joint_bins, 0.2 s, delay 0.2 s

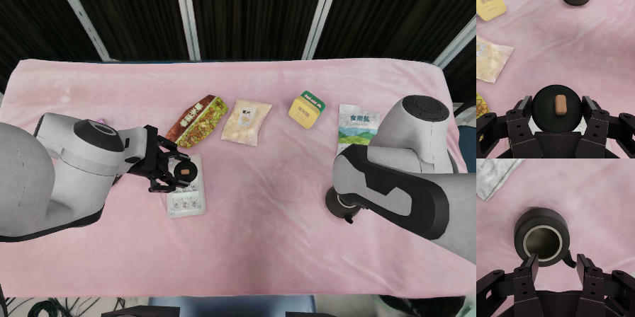R joints 8 -5 -15 -154 -6 140 2, 362 -300 113, -17 -2 -98, -75 -65 14, 45. L joints -10 4 11 -150 -68 132 99, 409 133 115, 5 -69 -73, -100 -7 0, 56. Camera 150 -8 862, 37 1 -93, 4 -100 1

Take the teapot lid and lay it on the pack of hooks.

127 130 129 126 120 133 129 136 132 133 130 130 130 125 132 49
